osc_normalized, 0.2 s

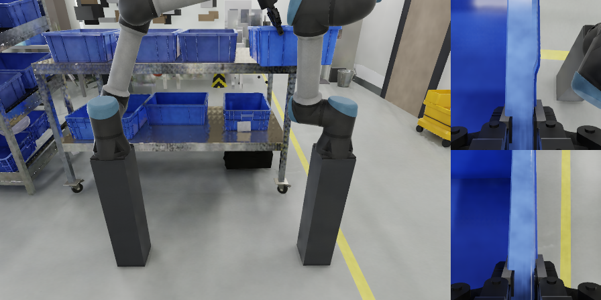R 487 -506 692, 60 3 -80, 4 -100 -1, 11. L 231 -246 694, 2 -47 -88, -100 -4 0, 11. Camera -1045 -3 758, 89 -1 -45, -1 -100 0

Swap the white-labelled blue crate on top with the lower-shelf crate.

[0.067, 0.016, -0.005, 0.000, 0.000, -0.016, 1.00, 0.073, 0.017, -0.007, 0.000, -0.001, -0.004, 1.00]
